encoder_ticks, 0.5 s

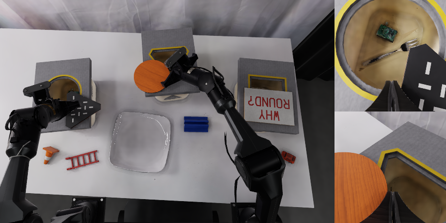R joints 17 127 -105 47 27 -56, 534 19 167, 57 60 -56, 73 -68 1, 0. L joints 10 86 -62 2 45 -9, 353 383 171, 41 16 -90, 35 -94 0, 0. Camera 148 3 859, 29 2 -96, 4 -100 -1
2240,3496,848,2579,2361,1407,0,2159,3028,1338,2073,2559,1943,0

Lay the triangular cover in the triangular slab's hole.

2264,3460,789,2410,2390,1539,15,2249,3059,1224,1995,2635,2112,50
